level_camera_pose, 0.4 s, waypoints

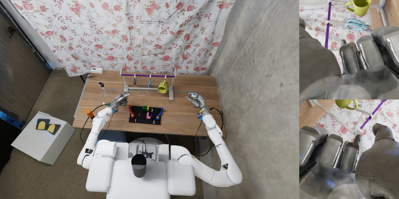R 306 1072 667, -84 29 46, -53 -30 -79, 29, tips -62 -142 236, -58 -179 237, -29 -143 139, -8 -144 135, 11 -149 126. L -162 1141 725, 96 -24 10, 9 67 74, 77, tips -76 124 221, -76 216 222, -33 154 124, -12 156 120, 8 162 113. Camera 1420, 0 86 51, 100 0 0
R577768417416529546447470421029t500500500i500500500m500500500r500500500l500500500 L459785431596476510509567574077t500500500i500500500m500500500r500500500l500500500

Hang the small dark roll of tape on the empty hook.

R577768417416529546447470421030t500499500 L460783431597476511509567574080i500499500
